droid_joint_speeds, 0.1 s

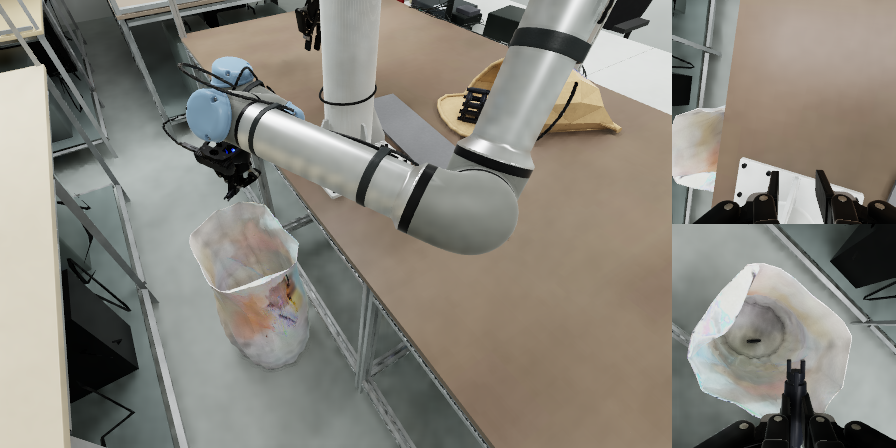R joints -39 -50 92 -83 67 -103, -370 0 49, -20 15 -97, -60 76 24, 12. L joints 10 -96 -152 -70 -94 162, 5 236 237, -26 0 -97, 95 17 -25, 33. Camera -474 -682 634, 34 57 -75, 85 -52 -2

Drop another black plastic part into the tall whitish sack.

[0.00, -0.01, 0.01, 0.00, 0.00, 0.00, 1.00, 0.00, 0.00, 0.00, 0.00, 0.00, 0.00, 0.63]
